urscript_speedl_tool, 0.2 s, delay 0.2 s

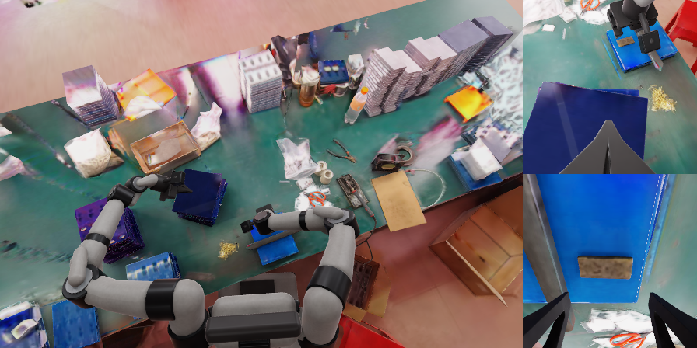R 41 1268 306, 19 98 7, -35 0 94, 65. L -262 1045 365, 74 67 -2, -3 0 -100, 0. Camera 1354, 0 92 38, 100 0 0

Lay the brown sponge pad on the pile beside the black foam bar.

speedl(in_tool([-0.103, -0.019, -0.131, 0.00, -0.01, 0.01]), a=5) # right
rq_move(67) # right
speedl(in_tool([0.000, 0.000, 0.000, 0.00, 0.00, 0.00]), a=5) # left
rq_move(255) # left
